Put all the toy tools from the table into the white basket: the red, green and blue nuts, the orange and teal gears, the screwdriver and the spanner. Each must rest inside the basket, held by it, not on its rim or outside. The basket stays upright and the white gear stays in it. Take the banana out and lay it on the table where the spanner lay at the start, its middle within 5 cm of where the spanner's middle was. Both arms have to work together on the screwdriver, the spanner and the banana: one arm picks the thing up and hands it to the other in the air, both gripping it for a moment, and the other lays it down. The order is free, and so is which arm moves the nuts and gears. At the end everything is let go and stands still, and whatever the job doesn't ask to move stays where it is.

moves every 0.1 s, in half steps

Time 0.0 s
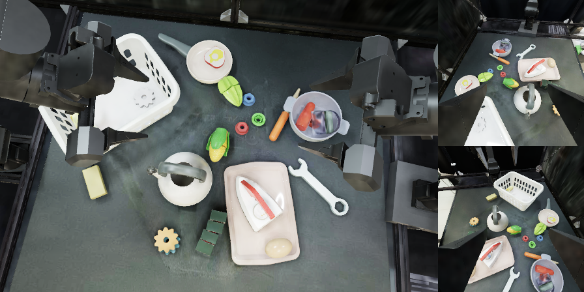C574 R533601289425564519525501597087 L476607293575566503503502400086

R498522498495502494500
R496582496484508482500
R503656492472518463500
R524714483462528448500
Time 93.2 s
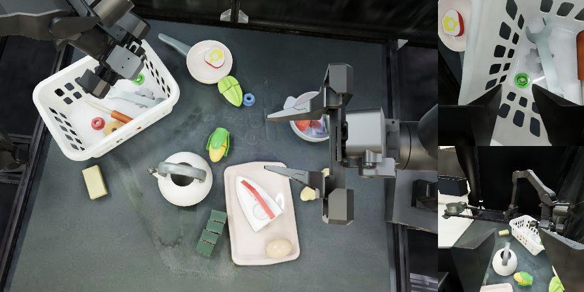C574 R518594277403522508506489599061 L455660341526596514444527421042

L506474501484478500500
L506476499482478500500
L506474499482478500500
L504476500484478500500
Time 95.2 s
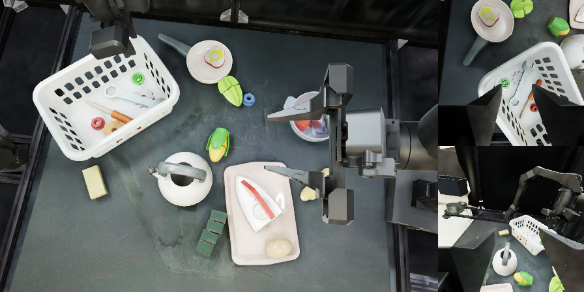C574 R518594277403522508506489599061 L460639341527595484507481402042

hold
hold
L517506504502498498500
L564522511508496497500
L626544514513494494500
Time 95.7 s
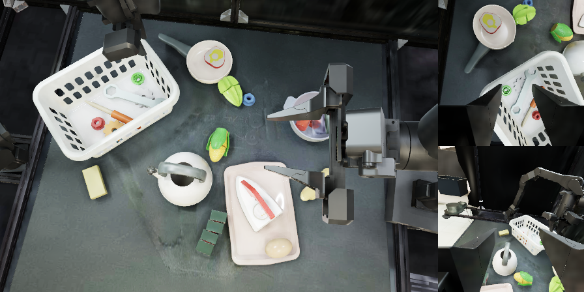C574 R518594277403522508506489599061 L469642343528595487508484402042

L678564506515492490500
L707576483517490486500
L712584454514488480500
L694580432510488479500
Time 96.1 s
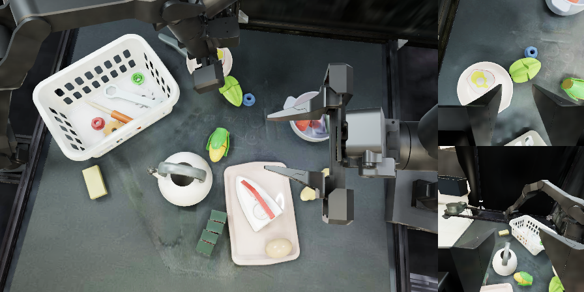C574 R518594277403522508506489599061 L508659337538592500513494401042

L651568429506490481500
L591542450503494488500
L536516480501496494500
L508502499
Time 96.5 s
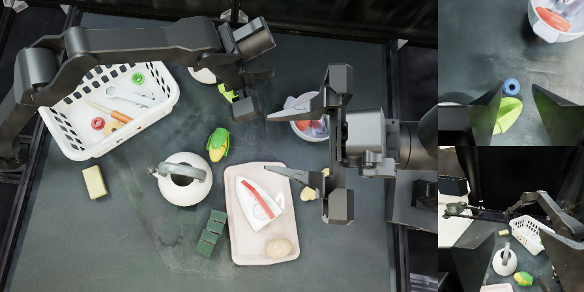C574 R518594277403522508506489599061 L524667328545589503516495401042

hold
hold
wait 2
L498508502500504504500
L500516502503506508500
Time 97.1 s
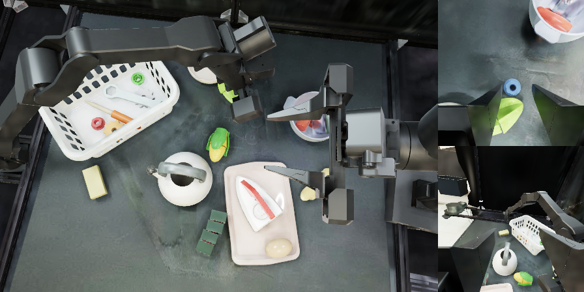C574 R518594277403522508506489599061 L524668328544590503516496401042

L498520502503508510500
L498522502503508510500
L498522500503508510500
L500520500505508509500
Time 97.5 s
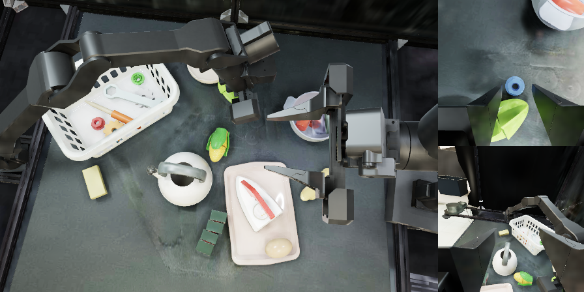C574 R518594277403522508506489599061 L524672329537593503511499401042

L500516502503504506500
L500514502
L502514500
L502514502
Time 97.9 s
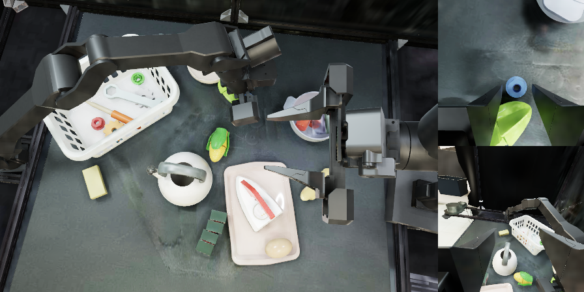C574 R518594277403522508506489599061 L524675329536593503509500400042

L500512502
L500510500
L500504500500500500466
L500500500500500500466
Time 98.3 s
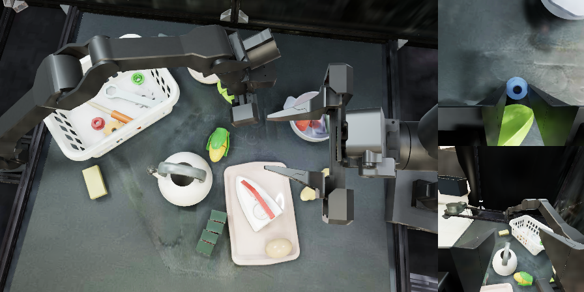C574 R518594277403522508506489599061 L524677329536593503509500400029

L500500500500500500479
L500500498500500500486
L500500498500500500486
L500500500500500500486
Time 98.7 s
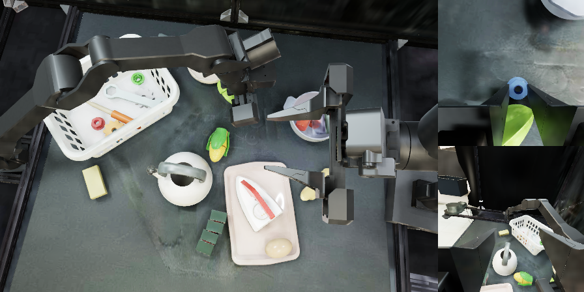C574 R518594277403522508506489599061 L524677329536593504509500400021

L500492500
L502486502500500498490
L502482502
L502480502502500496490
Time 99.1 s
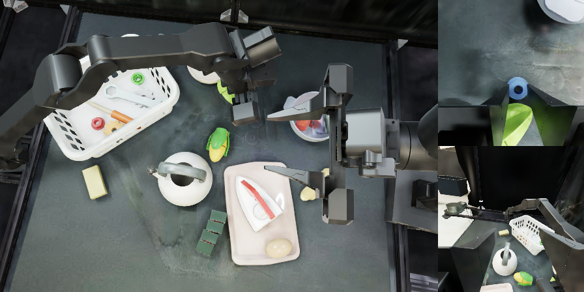C574 R518594277403522508506489599061 L524674329536593504510500400021

L506474501501500494490
L506470503501500494490
L506468503499500492490
L506468503499500492490
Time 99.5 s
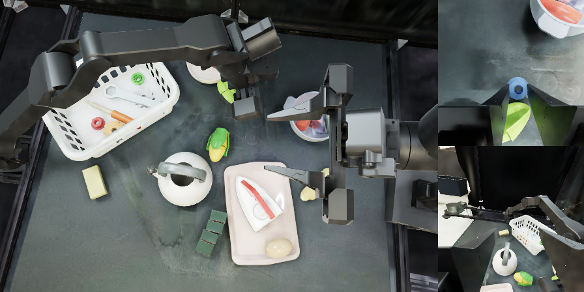C574 R518594277403522508506489599061 L526669330541591504510500400021

L506470501501500494490
L506468501501500494490
L504478504
L504488500
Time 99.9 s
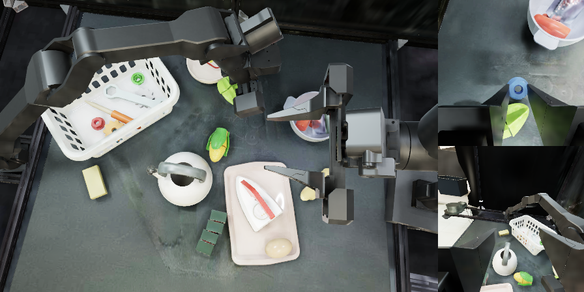C574 R518594277403522508506489599061 L527664330544590504510500400021

L502498500
hold
hold
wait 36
L494496503
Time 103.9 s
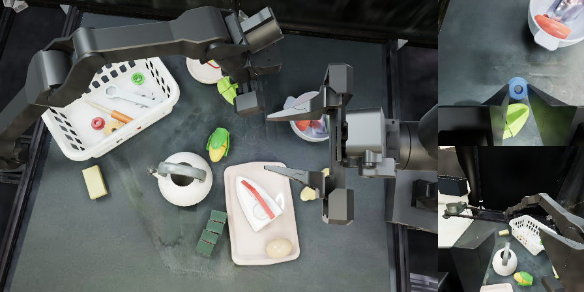C574 R517594277403522508506489599061 L527664331544590504510500400021

L483488506498496500490
L467478512496492502490
L448468518494488503490
L428458520492484505490
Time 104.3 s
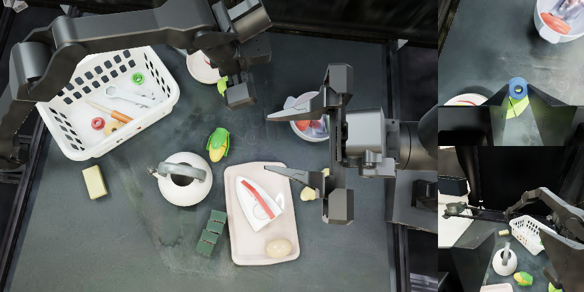C574 R517594277403522508506489599061 L519659333542591505516497401021

L412456520493480507490
L395452518491476507490
L383454513489474507490
L368460507489472507490
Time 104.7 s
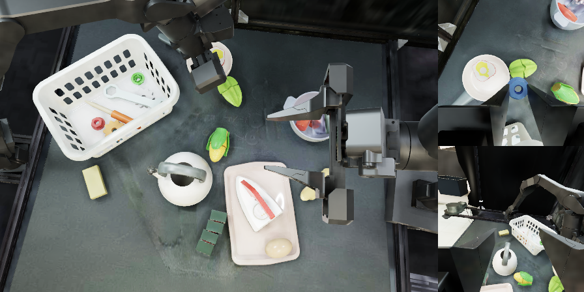C574 R517594277403522508506489599061 L498648337537593506533493406021

L359466498489472507490
L354476488489470507490
L353484478487470508490
L354496470487470508490
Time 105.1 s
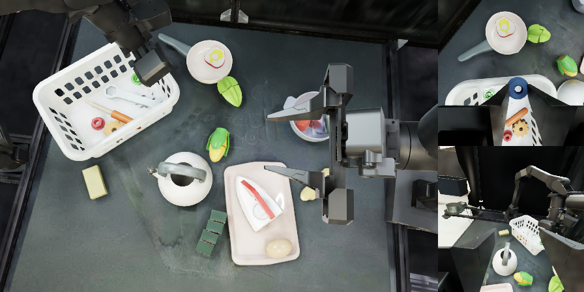C574 R517594277403522508506489599061 L468643334531595505552488416021

L359508465489470507490
L369516460489470505490
L380524455489474505490
L390530454491476505490
